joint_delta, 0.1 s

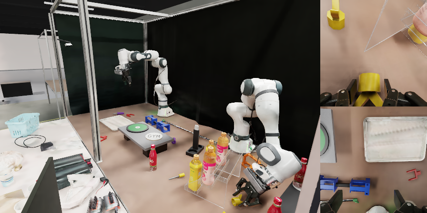R joints 8 -1 1 -93 -1 83 6, 502 -445 448, -15 -4 -99, 4 -100 3, 87. L joints 45 35 -4 -112 -55 132 102, 520 840 32, 43 -46 -77, -36 -88 33, 51. Camera 1284 1222 755, -56 -78 -28, -82 58 0

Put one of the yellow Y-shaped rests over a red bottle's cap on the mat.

R500500500500500500500499 L497507496502493511505501
